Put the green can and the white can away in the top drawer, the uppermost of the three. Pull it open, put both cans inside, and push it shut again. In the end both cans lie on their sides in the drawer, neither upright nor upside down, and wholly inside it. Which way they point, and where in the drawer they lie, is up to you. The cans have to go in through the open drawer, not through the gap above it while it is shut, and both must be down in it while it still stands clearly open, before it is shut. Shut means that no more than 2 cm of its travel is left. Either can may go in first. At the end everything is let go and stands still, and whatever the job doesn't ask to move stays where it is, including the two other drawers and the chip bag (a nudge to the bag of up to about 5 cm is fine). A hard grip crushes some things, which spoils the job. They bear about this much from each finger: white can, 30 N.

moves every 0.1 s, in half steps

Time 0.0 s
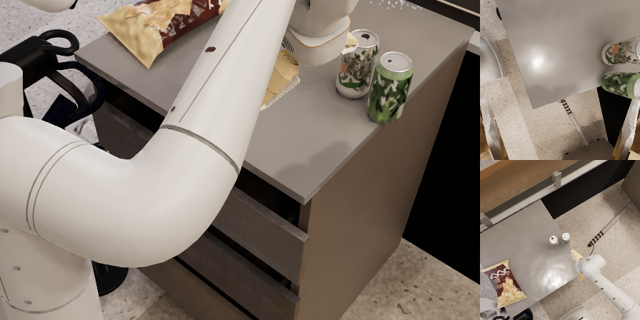C548 R524652426503593535418522448161e457614342

R490512492499498497500
R480524485
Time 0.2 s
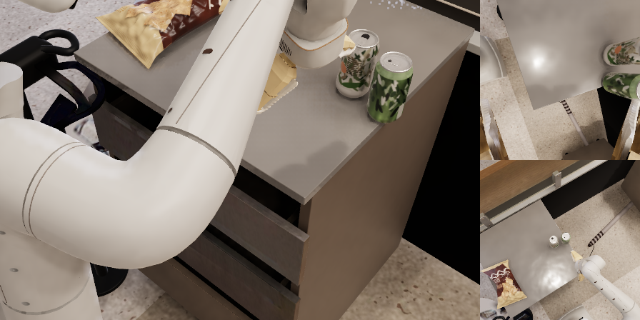C548 R522654425503594535418522447161e455614340

R459548466498496493500
R442570452497492491500
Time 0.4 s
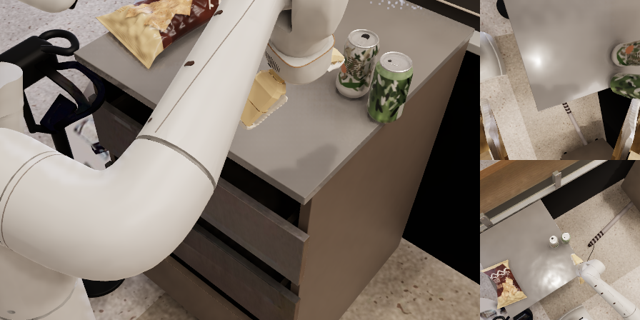C548 R518660422505594534420524445161e449614336

R428582437495492488500
R422588435496490486500
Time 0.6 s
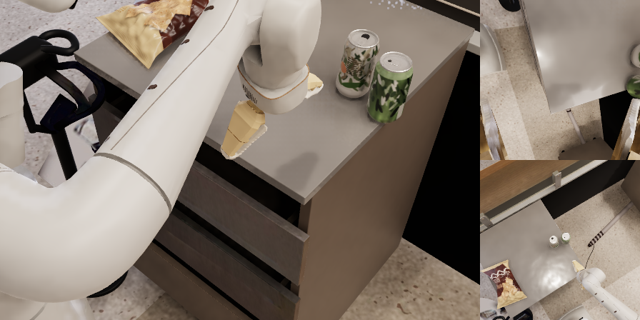C548 R511670416508594533424527441161e438613330

R421590432494490485500
R423590433494492485500
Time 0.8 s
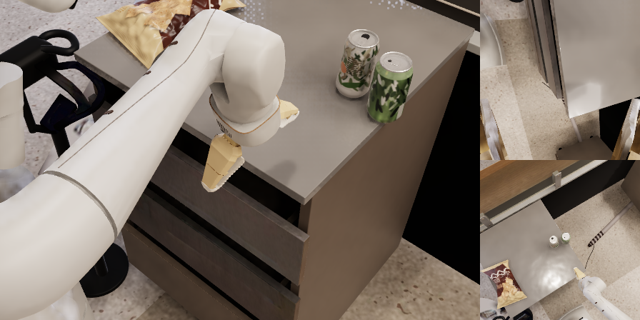C548 R505677411510594532427529439161e429613327

R424594437496492486500
R427596440496490486500
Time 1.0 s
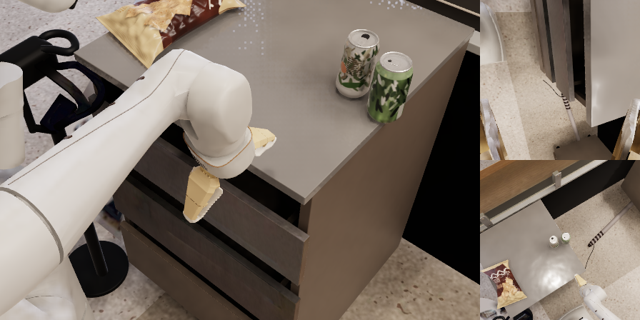C548 R497688405514594532430532436161e418614323

R438608450494492487500
R449618462494494487500
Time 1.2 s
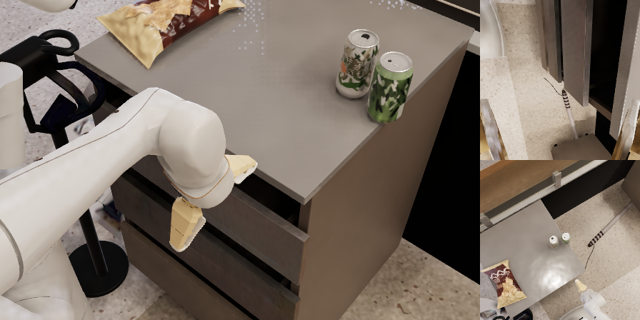C548 R490702400518593531435535432161e408615321

R470626482493496489500
R487628496492498491500
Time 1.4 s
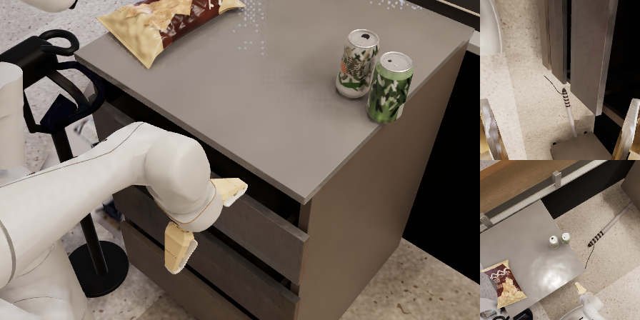C548 R488711398521593530436536432161e406616321

R508608521493498496500
R525588540494498498500
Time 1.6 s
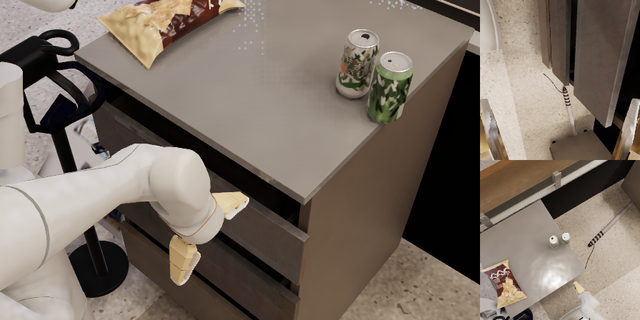C548 R490725401525593527437537431161e416614325

R533566553
R537550554
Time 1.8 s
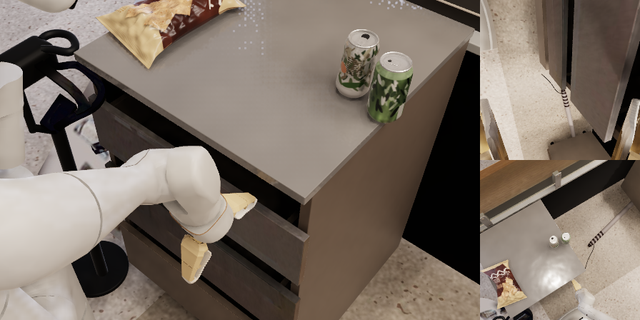C548 R494730406525593526438536430161e427613330

R540540557
R540538553
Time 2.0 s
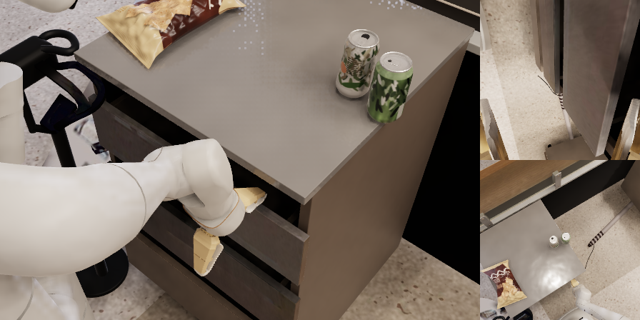C548 R498734412525593527438536430161e437613334

R529530539
R520522530
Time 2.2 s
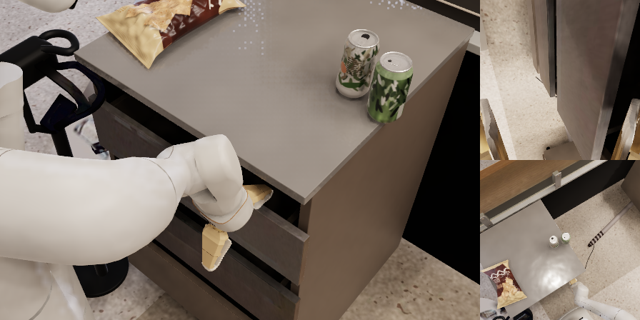C548 R501736415524593527438536430161e443613337

R510512514
R503506505
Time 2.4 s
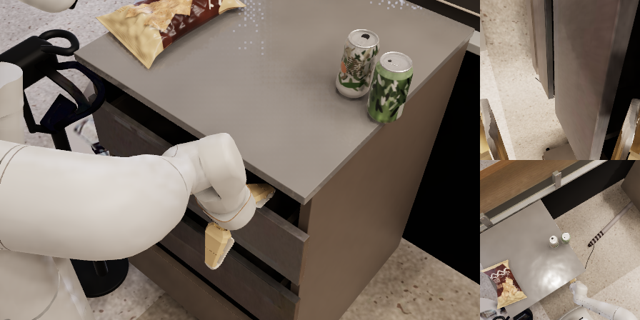C548 R502738417523593527438536430161e447613339

hold
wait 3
R500504500
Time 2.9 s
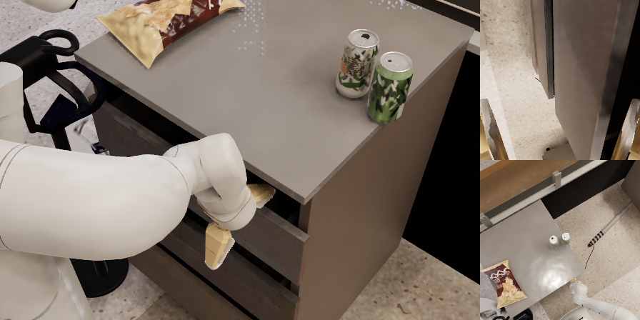C548 R502738417523593527438536430161e447613339

R500508500
R500510500
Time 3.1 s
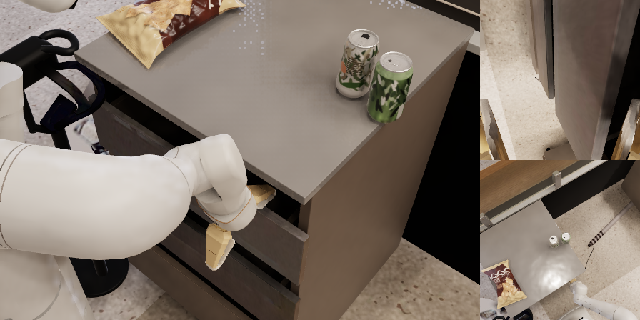C548 R502738417524593527438536430161e447613339

R498510499
R498512499
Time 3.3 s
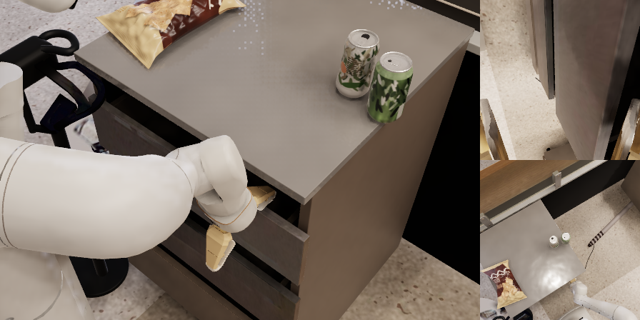C548 R502740417524593527438536430161e448613339

R497512501
R497512503
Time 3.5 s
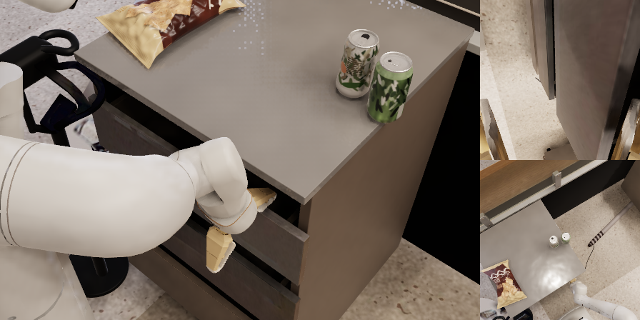C548 R502741417524593527438536430161e449614340

R497510501
R497510501
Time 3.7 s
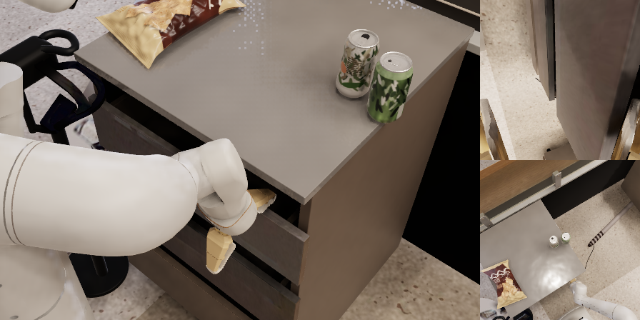C548 R503741417524593527438536430161e450614340

R497512501
R496512501
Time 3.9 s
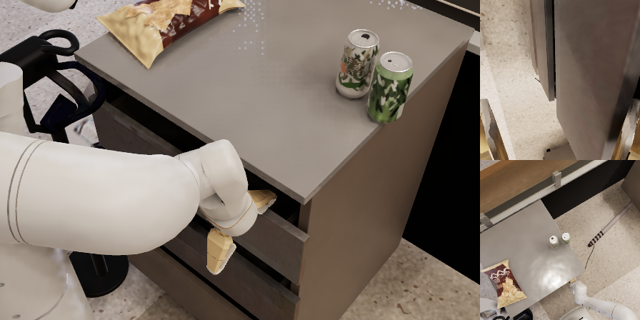C548 R503742417524593527438536431161e450614341

R496512501
R500500500500500500500
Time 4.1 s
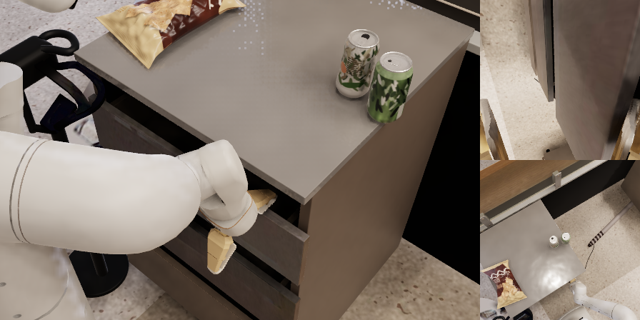C548 R503742417524593527438537431161e451614341

R500500500
hold
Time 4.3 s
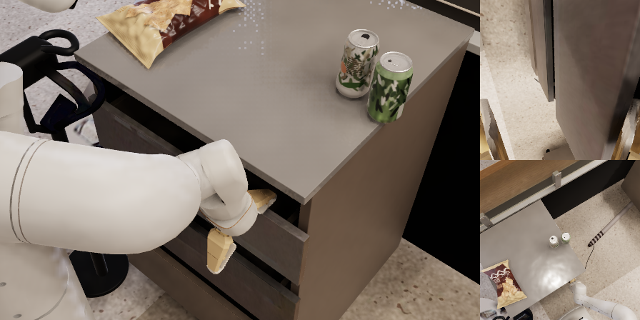C548 R503742417524593527438536431161e450614341

hold
R494500492
R488498486497500501500
R476494469496500505492
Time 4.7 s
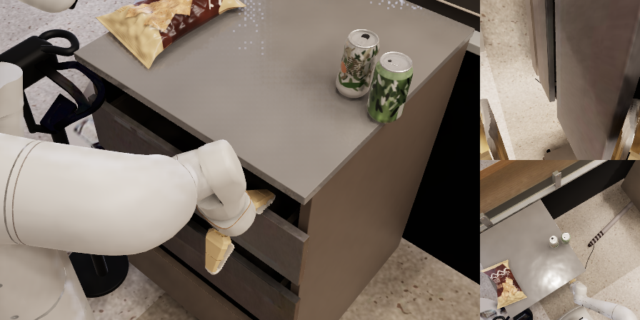C548 R502742417524593527438536430161e450614340

R466494457493500508492
R455492439491500510487
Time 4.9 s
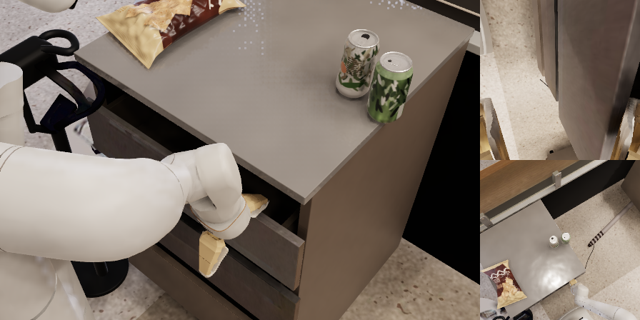C548 R497740412520595525437532429154e444613337

R446490426488500511490
R441488418487502513486
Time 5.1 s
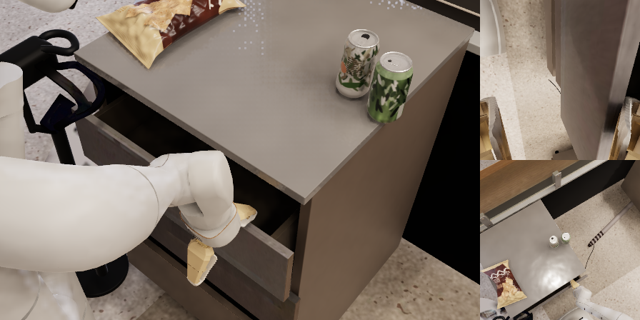C548 R491739406515596522436526428145e437613334

R439486417487502513489
R439486415487502513487
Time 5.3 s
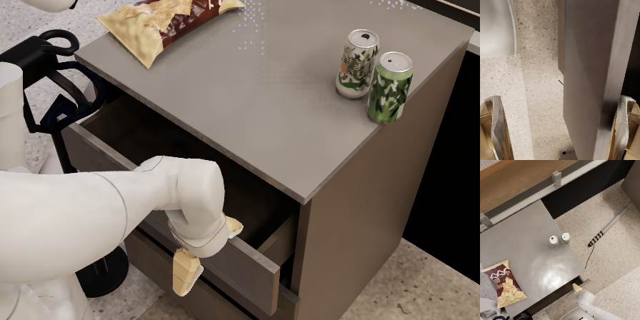C548 R484737398510598518435520427137e428612331

R441486416488502511491
R441484418488502511486
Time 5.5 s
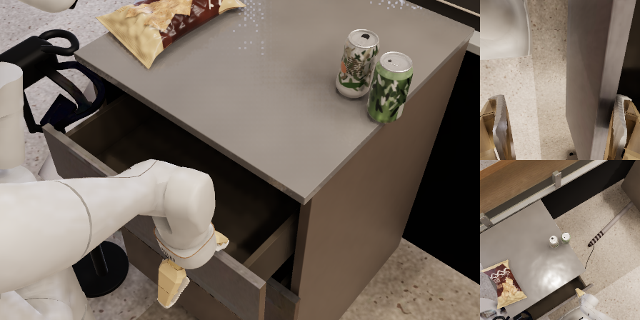C548 R478736390505599514434514426129e420613328

R441482418488500511490
R444484425488500511487
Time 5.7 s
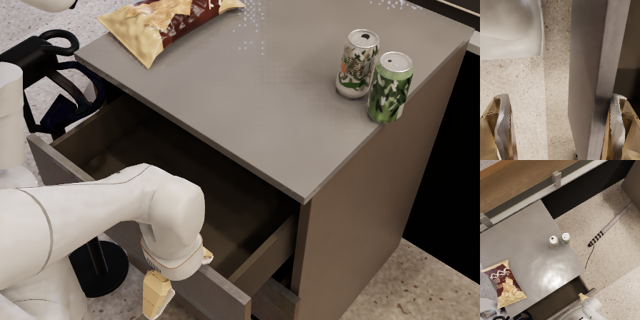C548 R472734382500599510434508425120e411613326

R450486433489502509491
R465490453494502506494
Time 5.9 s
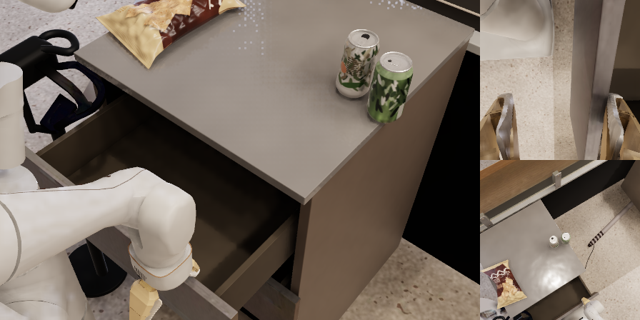C548 R468733377497600507434504425115e406614326

R477494467497500503500
R490496484
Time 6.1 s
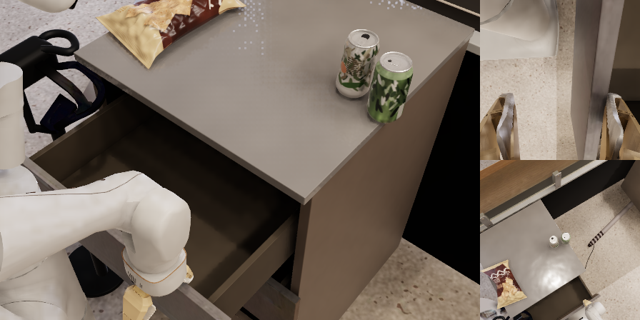C548 R465732374496600506435502424113e402614325

R498498493
R499500496
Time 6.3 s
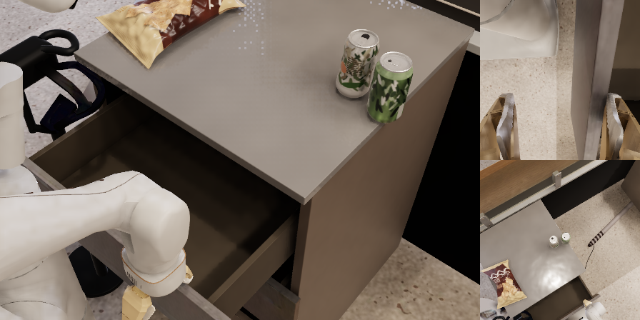C548 R465732373496600506434502425113e401615325

R499500496
R499500496
R499500496
R499500496
R499500496
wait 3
R501486503
R504472506
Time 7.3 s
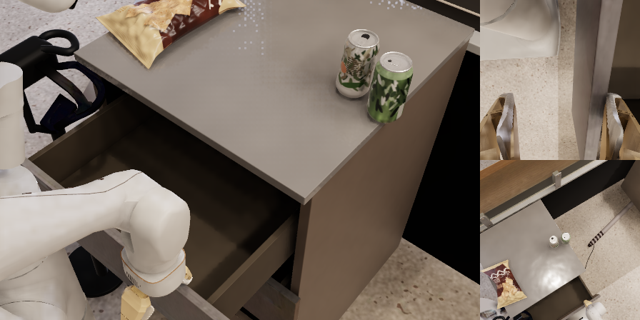C548 R465730373495600505434501425113e401615324

R513438517500500500500
R522410528502502501500
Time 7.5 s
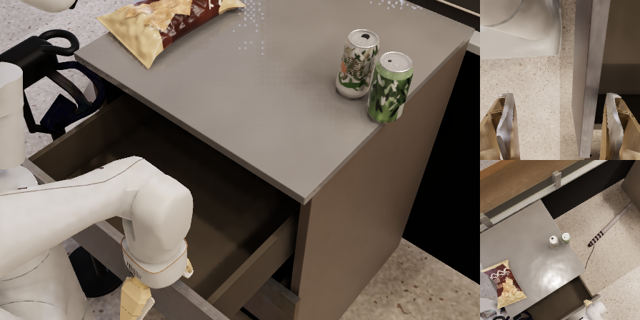C548 R465726373494600504434499425113e400615324

R541396541510506503500
R554392547513510506500
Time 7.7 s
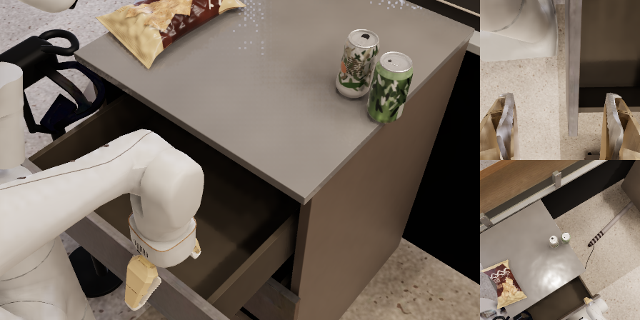C548 R470712377493599507431500428113e402615323

R563394552514512509500
R565396553515512511500
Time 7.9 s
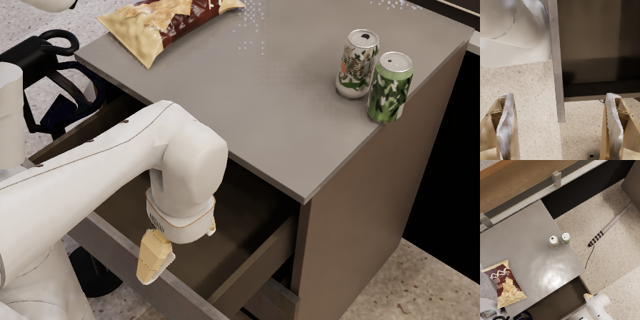C548 R476701381489599512428500431113e408614323

R567398553515512511500
R569398554515514511500
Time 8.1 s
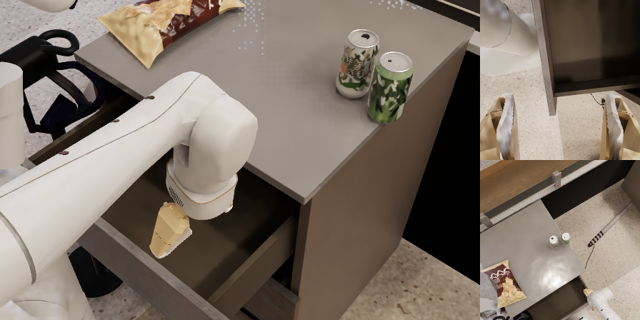C548 R480693385486598516425500434113e413613323

R574402556515514511500
R578408559517514512500
